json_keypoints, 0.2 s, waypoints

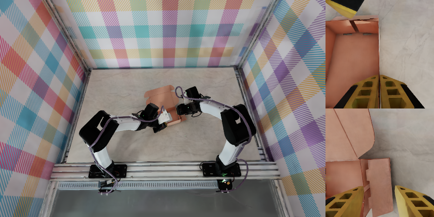R 348 -119 49, 30 35 -89, 28 -92 -27, 44. L 263 -8 36, 20 -64 -74, -95 -30 1, 1. Camera -162 0 963, 50 0 -86, -1 -100 -1
{"right": {"points": [312.2, -161.7, 154.7, 339.6, -89.6, 57.3, 357.4, -149.0, 39.7]}, "left": {"points": [239.5, 68.7, 125.0, 253.4, -11.4, 36.1, 273.5, -5.0, 36.0]}}

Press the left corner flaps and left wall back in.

{"right": {"points": [307.7, -163.1, 136.5, 337.3, -90.2, 40.3, 355.4, -149.4, 22.6]}, "left": {"points": [240.9, 68.6, 125.3, 254.1, -10.9, 35.8, 273.2, -5.0, 35.7]}}
